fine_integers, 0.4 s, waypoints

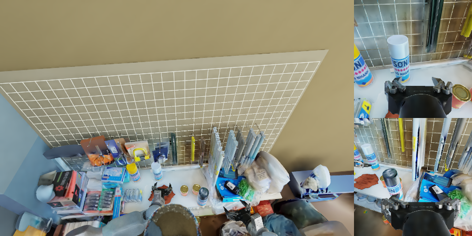R 306 -323 198, 79 23 -56, 29 -96 1, 104. L 499 66 122, 83 -12 -54, -16 -99 -2, 85. Camera -55 -17 1283, 70 -3 -71, -8 -100 -3
30604,-32264,19836,-26427,-3933,-14015,10360,49899,6637,12196,26973,-2342,14754,8543

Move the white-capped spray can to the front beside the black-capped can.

30604,-32264,19836,-26427,-3933,-14015,10360,51702,9101,12396,27401,-973,14932,8578
